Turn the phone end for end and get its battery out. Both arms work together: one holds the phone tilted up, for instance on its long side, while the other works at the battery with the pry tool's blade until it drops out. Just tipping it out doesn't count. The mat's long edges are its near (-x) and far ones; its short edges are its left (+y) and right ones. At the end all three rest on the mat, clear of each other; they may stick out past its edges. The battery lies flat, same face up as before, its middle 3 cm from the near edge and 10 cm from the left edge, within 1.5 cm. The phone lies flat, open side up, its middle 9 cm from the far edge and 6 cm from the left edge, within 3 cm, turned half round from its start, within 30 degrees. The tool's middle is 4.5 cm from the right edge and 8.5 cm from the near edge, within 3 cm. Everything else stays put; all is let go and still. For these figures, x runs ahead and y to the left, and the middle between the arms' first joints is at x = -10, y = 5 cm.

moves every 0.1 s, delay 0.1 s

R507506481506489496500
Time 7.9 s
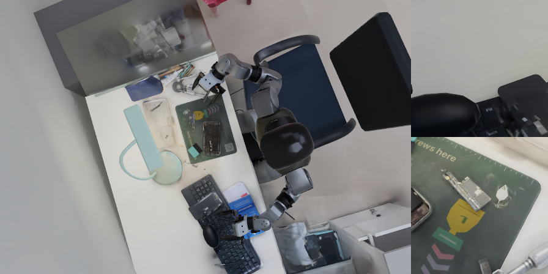C587 R501838307446558440428505569083e566822322 L517838184405528485484497599082e593832223

R513513463513477493500
R519519448519467491500
R521523443521465491500e468485523
R522529443522466493500e457487518
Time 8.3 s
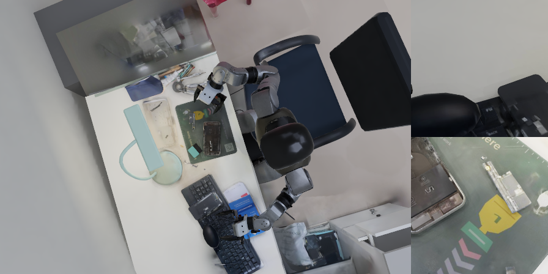C587 R505842295468571438412502548083e562820325 L517838184405528485484497599082e593832223

R523533444522466494500
R523536448520469495500
R523536454520471495500
R519527475514482496500
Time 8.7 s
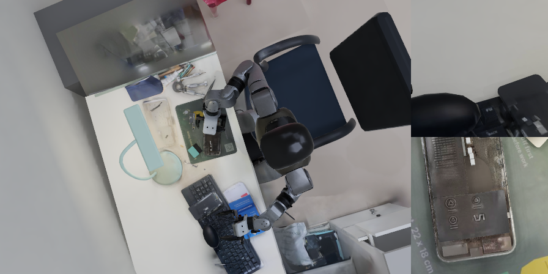C587 R511851275495586449400499509083e544817328 L517838184405528485484497599082e593832223

R512517493509492497500
R504508503504499499500
R498501501
R496499501
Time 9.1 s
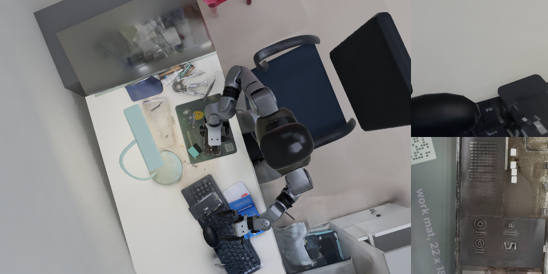C587 R516857271505590458400504497083e536818324 L517838184405528485484497599082e593832223

R496498500
R496498499
R497499499
hold
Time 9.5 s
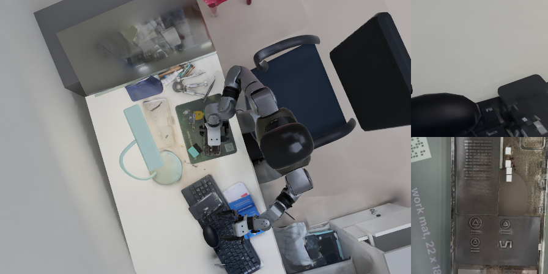C587 R515856271503591458400502497083e536818324 L517838184405528485484497599082e593832223

hold
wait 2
R497515504513500500500
R494530508526500501500
R495537511527501500500
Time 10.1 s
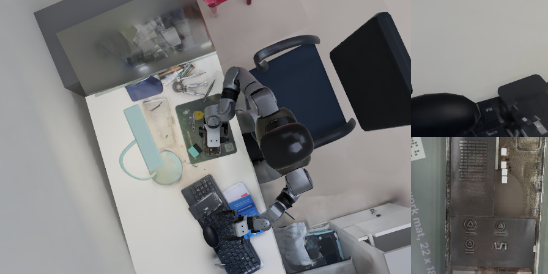C587 R513859270501595468400499496083e533818321 L517838184405528485484497599082e593832223

R502537514522502498500
R504526510512501498500
R500517504505500499500
R500508501
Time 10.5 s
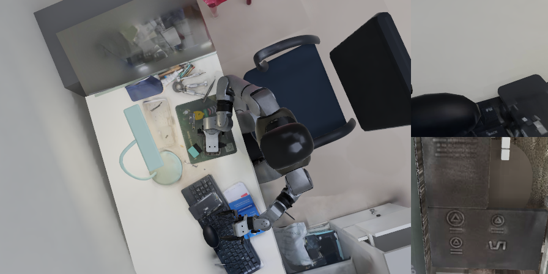C587 R513869274502599487400501497083e527818315 L517838184405528485484497599082e593832223

R500504499
R500502499
R500502499
R500502499
R500502499
R500502499
R500502499
R500502499
R500502499
R500502499
R500502499
R500502499
R500502499500500500473
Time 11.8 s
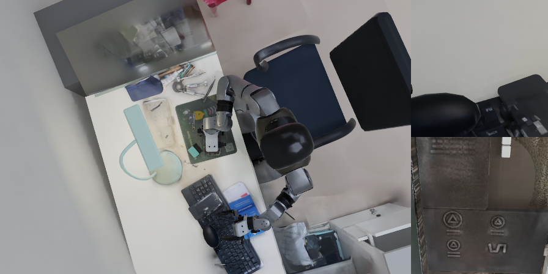C587 R513869274502599486400502497082e527818315 L517838184405528485484497599082e593832223

R500502499500500500473
R503501499500501499483
R503501499500501499485
R503501499500500499485
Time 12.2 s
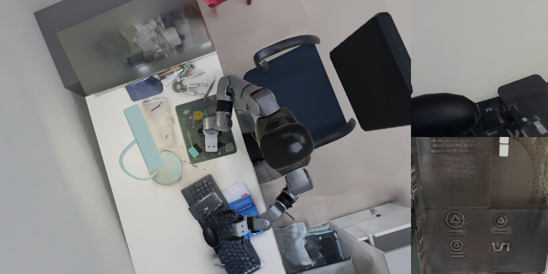C587 R512870274500599486400500497071e527818315 L517838184405528485484497599082e593832223

R503501499500500499485
R503493499500495499490
R503484499500490499490
R504483498500477499490
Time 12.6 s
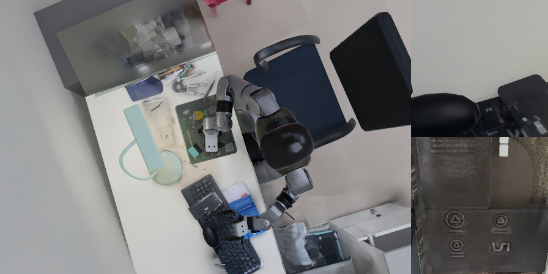C587 R513868274502599487400501493071e526817316 L517838184405528485484497599082e593832223

R501487497499468500490
R503494496499458499490
R503496495499453499490
R502497496500452500490
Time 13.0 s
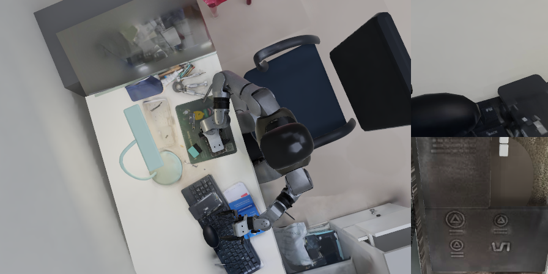C587 R513865273507599489413501451071e522811318 L517838184405528485484497599082e593832223

R502497497500453499490
R502497498500453499490
R501497499500452499490
R501498499500452500490
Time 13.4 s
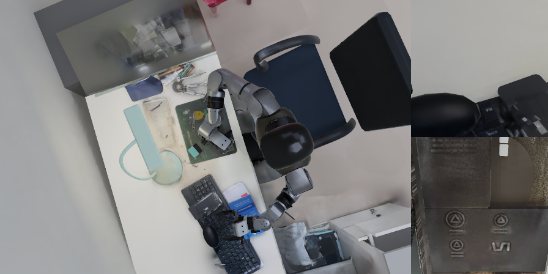C587 R514864272513599493447501415071e518806318 L517838184405528485484497599082e593832223

R500499500500454500490
R500499500500453500490
R501499499500452500490
R500499499500451500490
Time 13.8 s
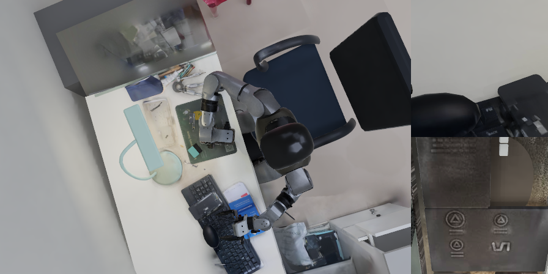C587 R514864272515599501500501400071e514803314 L517838184405528485484497599082e593832223

R499499500500451500490
R499499500500452500490
R499499500500454500490
R498500500500454500490
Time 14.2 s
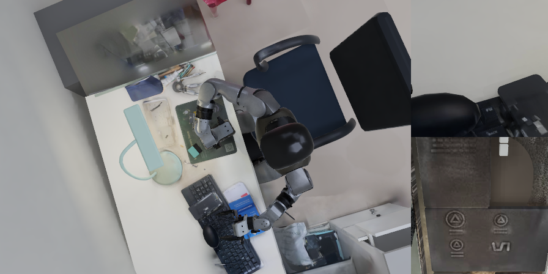C587 R515864271512599509556500417071e511802307 L517838184405528485484497599082e593832223

R498501500500453500490
R497501500500454500490
R496500500500455501490
R495499499500454502490
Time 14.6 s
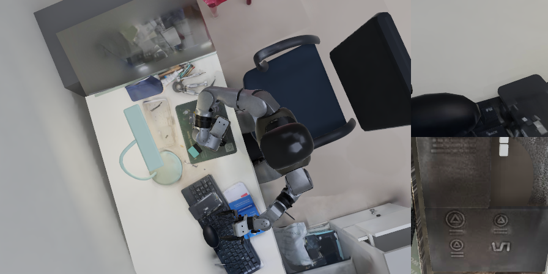C587 R516866271507599514594498466071e509803299 L517838184405528485484497599082e593832223

R494498497499453502490
R493500497499458502490e497496489
R490502499500465503490e493485491
R492507499500478503490
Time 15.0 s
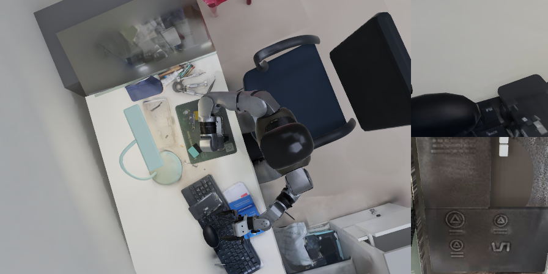C587 R516866270501599514599497512071e509804296 L517838184405528485484497599082e593832223

R496513500500488502490
R498509500500496501514
R497503497499498501512e498494496
R496500498499500501510e497493497
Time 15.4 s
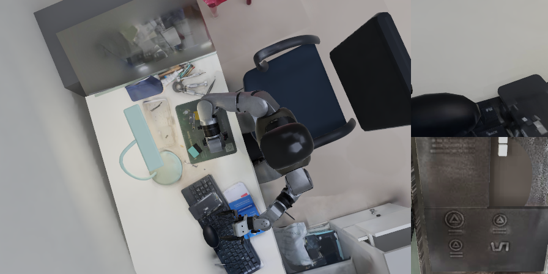C587 R516869270498599515596498528075e508802294 L517838184405528485484497599082e593832223

R495500498
R494500497498501502500
R494500497
R494500497
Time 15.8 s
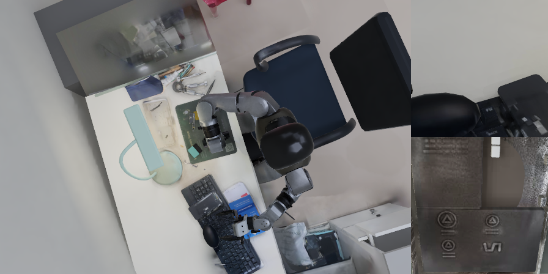C587 R516869271499599515596497529080e508800293 L517838184405528485484497599082e593832223

R491489495498507502500
R488479493497512502500
R482475488496524502490
R478477484495533500490e495483499
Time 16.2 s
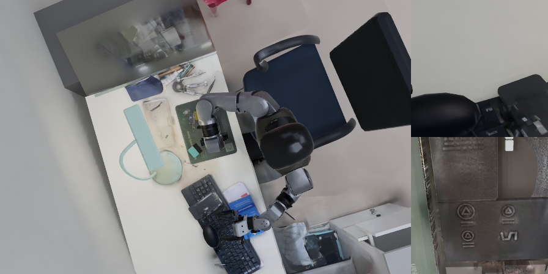C587 R514866269498599513598499520079e507799294 L517838184405528485484497599082e593832223

R474481480494539500486e495481496
R474485480493541500492
R474489481494543500495
R471489479493545502500
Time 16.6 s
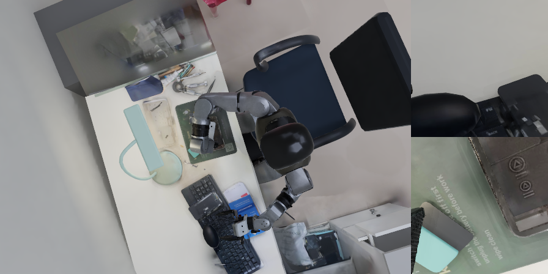C587 R505861264502600509596501472064e506795293 L517838184405528485484497599082e593832223

R470488476493545503500
R472489476492543503500
R480490482494529502500
R488492489496515501500
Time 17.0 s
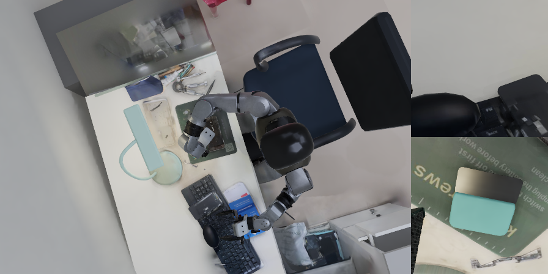C587 R496860259501600503573501431064e506794291 L517838184405528485484497599082e593832223

R494493493497505501500
R495494494498502501500
R495494494
R496494495
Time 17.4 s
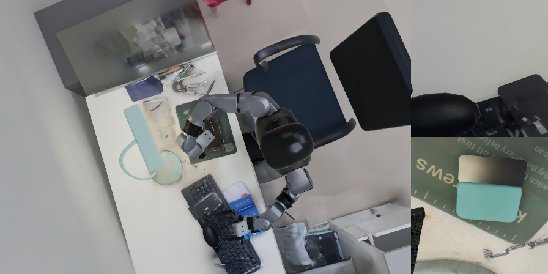C587 R496859258501600502571501429064e506794291 L517838184405528485484497599082e593832223

R498495496
R498497497
R498498498
hold
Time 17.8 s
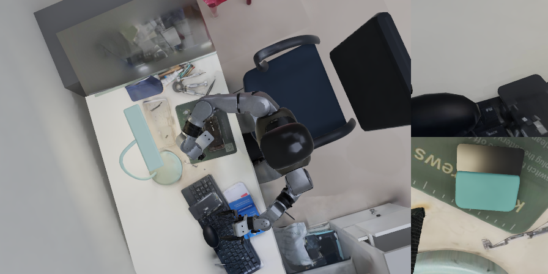C587 R495858257501600501570500429064e506794291 L517838184405528485484497599082e593832223

hold
hold
R498513498500503500500
R496526495500506500500
R495529497500506501500
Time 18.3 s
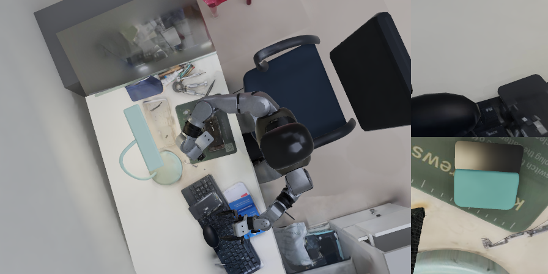C587 R495860256501600500569499428064e506794290 L517838184405528485484497599082e593832223

R494525501501504502500
R496518504
R498514503
R499509504
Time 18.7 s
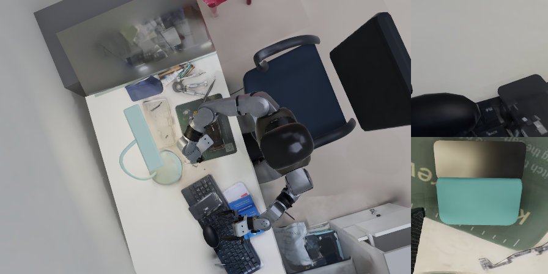C587 R494868254500600499565499424064e508798286 L517838184405528485484497599082e593832223

R500506504
R500504504
R500503503
R500503504
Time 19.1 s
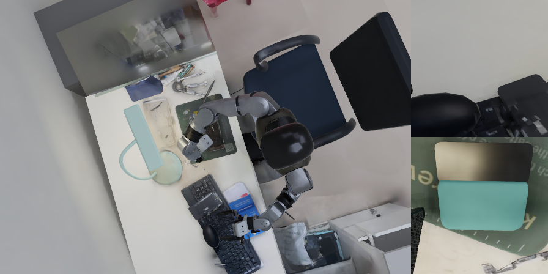C587 R493868255500600499565500424064e508799286 L517838184405528485484497599082e593832223

R501503503
R501502502
R501501502
hold
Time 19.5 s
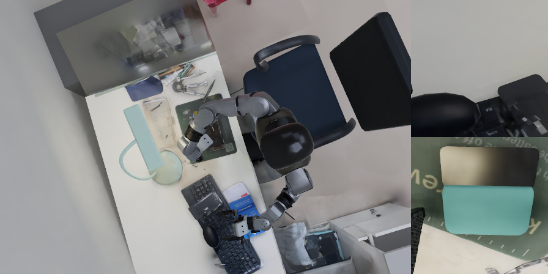C587 R493869255500600500565500424064e508799286 L517838184405528485484497599082e593832223

hold
hold
hold
R499500501500500500466
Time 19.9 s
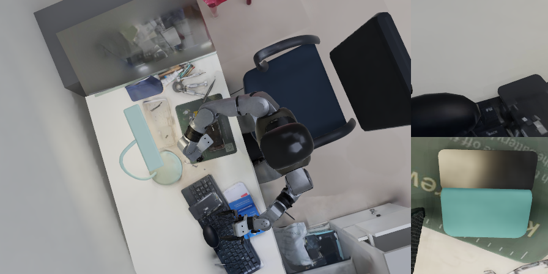C587 R494869255500600501566500425064e508799286 L517838184405528485484497599082e593832223

R499500500500500500466
R499500500500501500478
R500500500500500500487
R500500500500500500487
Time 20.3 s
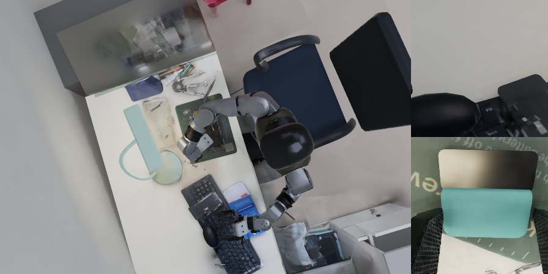C587 R494869255500600501566500424044e508799287 L517838184405528485484497599082e593832223

R500500500500500500487
R500488501500503499490
R500476503500505499490
R503472508499516498490
R506476512498525497490
R508483518497537496490
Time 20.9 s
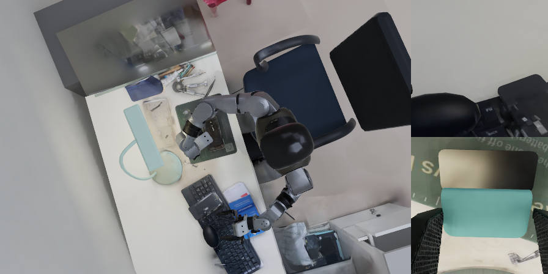C587 R493863260500600503556503417044e507797292 L517838184405528485484497599082e593832223

R508486520497542496490
R507487521497545496490 L500505524498516497500
R506486520498545497490 L501510549495531494500
R505486521498546497490 L501514567493543491500
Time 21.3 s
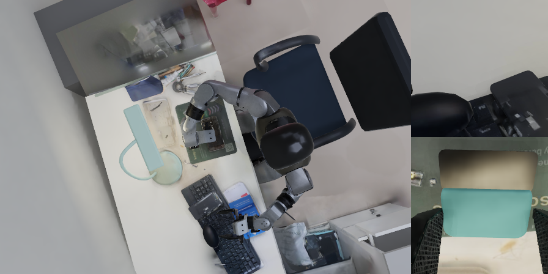C587 R495860270505600502509501400044e509797307 L517839188405529494494498600082e594831222

R505487522498546497490 L501515572493545491500
R505488524496548497490 L502516571493545491500
R505489525495549497490 L503516571494545491500
R506490524492549497490 L503515571493545491500
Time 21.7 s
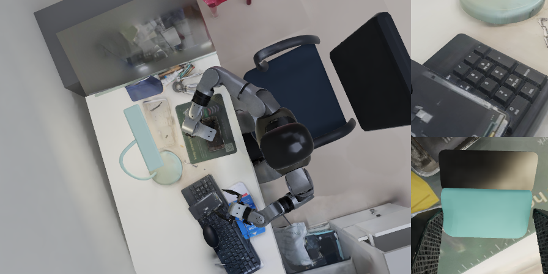C587 R497857280508600498454502411044e514795319 L518844212418540540545504589082e596828215

R505491521490547498490e525491530 L505517570493545490500
R506493521488546499490e526489528 L506519571493545489500
R503492519488545500490 L507521571493545489500
R500489520488545501490 L506524561494534491500
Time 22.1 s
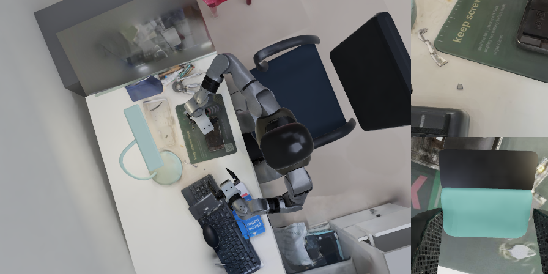C587 R501856291508599485413500451044e523791329 L518848237454552572586504552082e585828209

R501491519488544500490 L504527550496523493500
R502492520489545500490 L500528539498511496500
R502492518488545500490 L496527533498505498500
R501491518488545500490 L493527530
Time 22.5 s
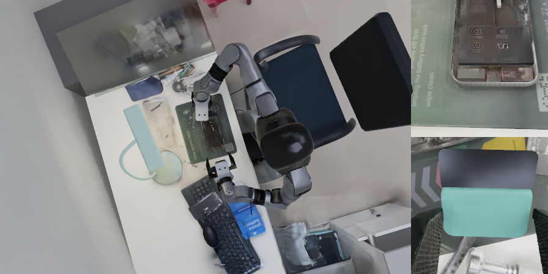C587 R503855301498597474400499504044e530781335 L519857254479557580596499527082e575829212

R499491517487545501490 L492526529
R495493509490530503490 L494517518
R496497502494516502490e495488491 L496508507
R499500500498505501490 L496500501
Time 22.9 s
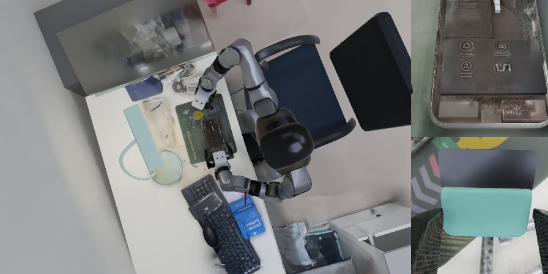C587 R504853307485593468411501545044e531769332 L518864263480558579596498526082e572831217

R497498500 L496498501
R493496497 L497498501
L497498501
R502502503 L497498501
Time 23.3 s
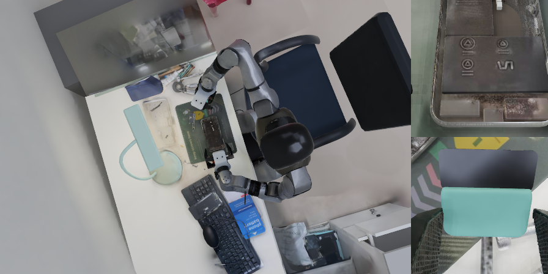C587 R503852306483593467412501547044e530768331 L517865263480558579596498526082e572830217

R502502502 L498498500
hold
hold
hold
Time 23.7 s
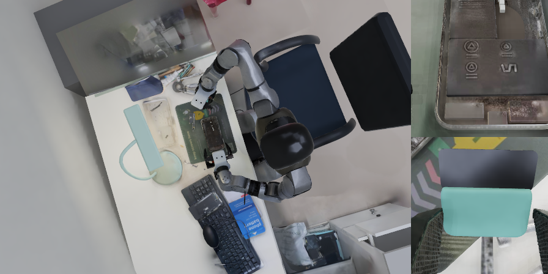C587 R504853307483593467412501548044e530768331 L517864263479558579596499526082e571830217

hold
L502507501
L504513502
L504516501
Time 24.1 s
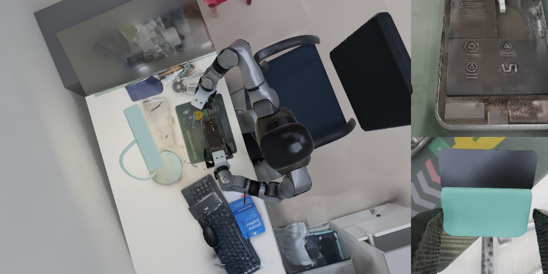C587 R504853307483593468412501548044e530768331 L517866263479558579596500526082e571830217

L504514501
L503509501
L502504501
L502502501
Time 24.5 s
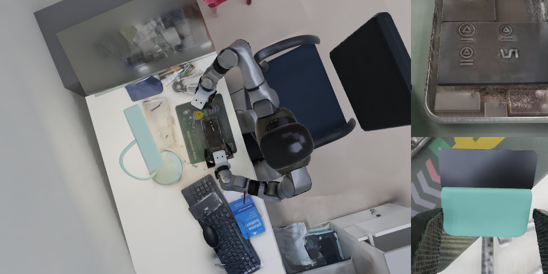C587 R504853307483593468412501548044e530768331 L517869263479558579596500526082e571831218

L502502501
L502502501
L502502501
L502502501
L502502501
L501502501
L501501500
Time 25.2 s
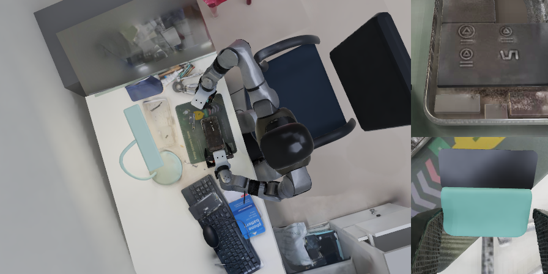C587 R504853307483593468412501548044e530768331 L517869263479558579596500526082e571831218

hold
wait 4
L502501499
L503501499
L503501499500499500473
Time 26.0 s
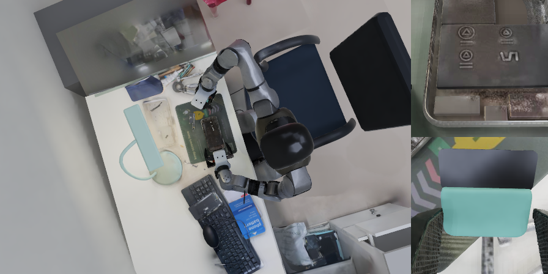C587 R504853307483593468412501548044e530768331 L517869263478558579596500527082e571831218

L503501500500500500473
L503501499500500500483
L502501499500501500485
L502501499500501500485
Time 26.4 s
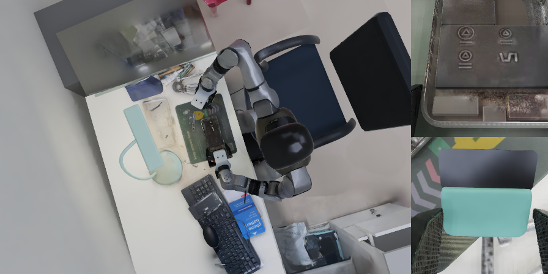C587 R504853307483593468412501548044e530768331 L517869264477557579596500528071e572831218

L502501499500501500485
L502493499
L502485499
L499479499499500501490
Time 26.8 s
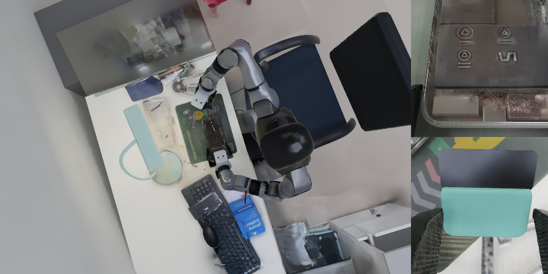C587 R504853307483593468412501548044e530768331 L519868263479558579596499527071e572831218

L494475500499500505490
L489475500498500513490
L487478497496501519490
L485480495493501524490
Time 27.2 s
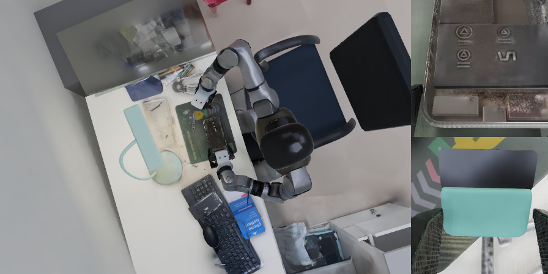C587 R504853307483593468412501548044e530768331 L519864262478560577597503526071e574831216

L484479495493502527490
R504501494496508501490 L486479497493502527490
R507502487492517503490 L487480498493503526490
R512503482489523503490 L488480498493503526490
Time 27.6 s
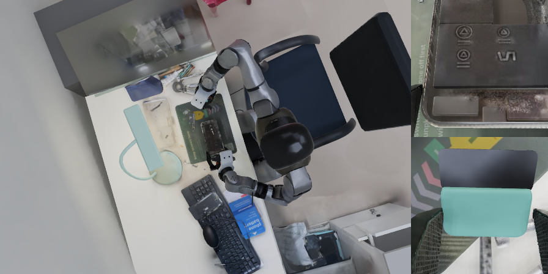C587 R504853306480592467414500552044e530768331 L516861259464561571593528523071e578830214

R513503481488525503490 L488480498493503527490
R513503481489525504490 L489481498493503527490
R512503481489525504490 L490481499493503526490
R512502480489524504490 L491482499493503526490
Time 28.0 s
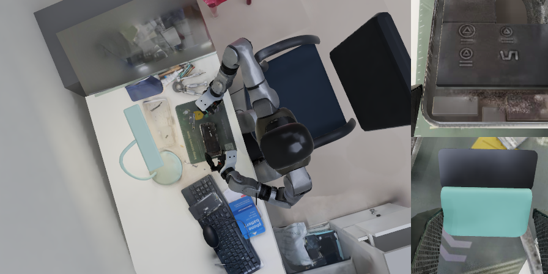C587 R507854300465586463433504574044e532772334 L514858257451558566583553515071e581829212

R512502481489523504490 L492482499494503527490
R513501480489522504490 L492482500493503527490
R513501480489522504490 L493483500493503527490
R513501480490521504490 L494484500493503526490
